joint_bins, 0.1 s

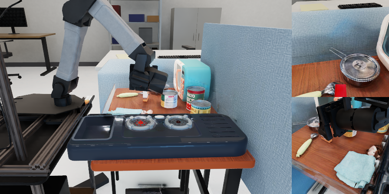R joints -14 109 63 -59 -74 -105, 318 76 57, 17 95 -26, 98 -18 -2, 56. Camera 294 -746 334, 3 93 -36, 100 -3 0

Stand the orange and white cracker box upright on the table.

121 124 130 117 128 124 191
